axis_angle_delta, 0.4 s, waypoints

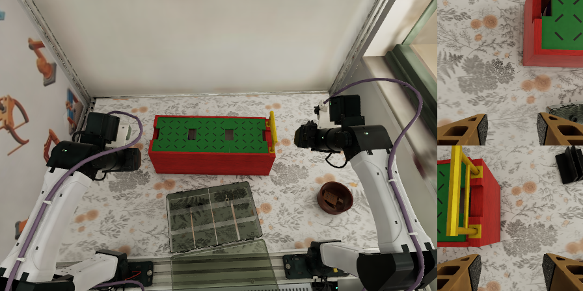R 310 -278 257, 56 11 -82, -7 -98 -18, 49. L 276 259 236, 48 -4 -88, -4 -100 2, 40. Camera -102 16 879, 54 -3 -84, -5 -100 1

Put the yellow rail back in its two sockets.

right position: -1.6 -0.7 -0.2; rotation: -0.84 0.42 0.36 12.5; gripper: 5.0
left position: -0.8 1.0 0.2; rotation: 0.53 -0.23 0.82 2.4
